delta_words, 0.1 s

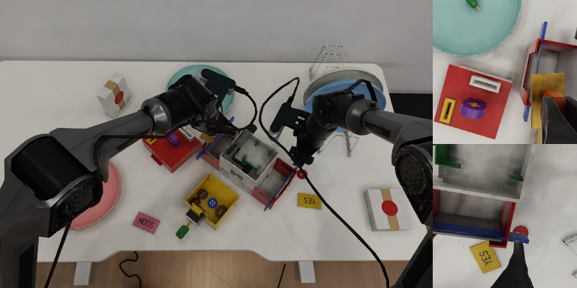R 220 738 355, 0 100 9, 47 -8 88, 55. L 2 694 392, 14 95 28, 89 0 -45, 10. Camera 854, 2 90 44, 100 -2 0

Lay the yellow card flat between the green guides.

R right 10 down 13 near 31 tipnear 3 ccw 8 tipright 4 open 1 L right 0 close 10
